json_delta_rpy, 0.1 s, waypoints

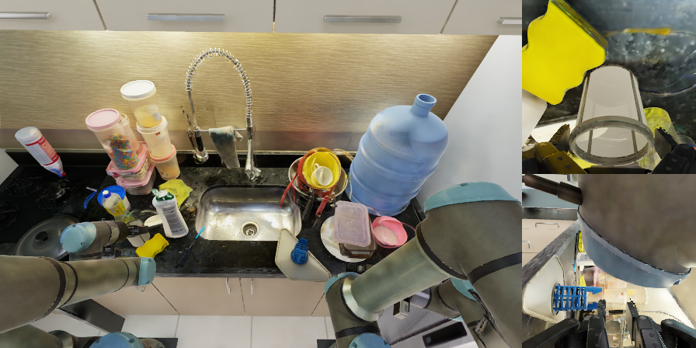R 246 -328 148, 33 94 5, -3 -4 100, 24. L 423 452 76, 57 2 -82, -4 100 0, 88. Camera -66 -38 928, 68 0 -74, 1 -100 1

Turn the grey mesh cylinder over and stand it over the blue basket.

{"right": {"position": {"x": -0.2, "y": -1.2, "z": 41.8}, "rotation": {"roll": -0.1, "pitch": 0.0, "yaw": 0.0}, "grip": 0.28}, "left": {"position": {"x": 1.5, "y": -0.1, "z": -0.6}, "rotation": {"roll": 0.1, "pitch": -0.1, "yaw": 0.0}, "grip": 0.54}}
